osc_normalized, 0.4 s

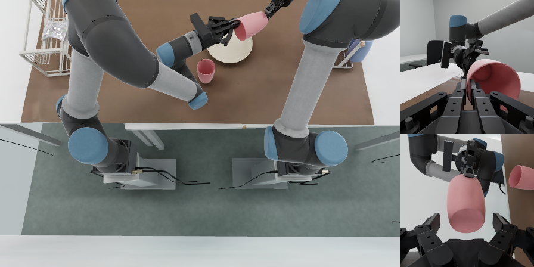R 478 -200 274, -75 66 -7, 17 9 -98, 78. L 451 -91 275, 50 -87 -1, -87 -50 1, 6. Camera -156 25 973, 26 1 -97, 1 -100 0

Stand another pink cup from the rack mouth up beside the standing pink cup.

[0.066, -0.606, -0.124, -0.501, -0.270, 0.016, -0.84, -0.062, -0.013, -0.130, 0.504, 0.288, 0.002, 1.00]
